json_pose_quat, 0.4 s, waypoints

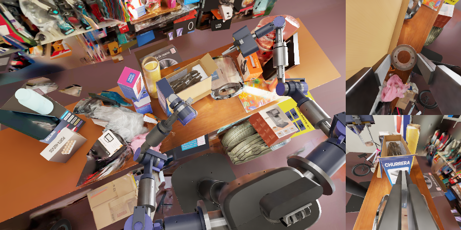R 669 -291 411, 6 87 -49, 100 -7 0, 0. L 471 31 355, 14 -31 -94, -91 -42 0, 46. Camera 156 256 1472, 27 -12 -96, -40 -92 0
{"right": {"position": [0.669, -0.291, 0.411], "rotation": [0.344, -0.632, -0.589, -0.368], "gripper": 0.000}, "left": {"position": [0.471, 0.031, 0.355], "rotation": [0.092, 0.830, -0.531, 0.144], "gripper": 0.046}}

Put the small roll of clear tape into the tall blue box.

{"right": {"rotation": [0.344, -0.632, -0.589, -0.369]}, "left": {"position": [0.567, 0.019, 0.415], "rotation": [0.101, 0.805, -0.566, 0.145], "gripper": 0.032}}
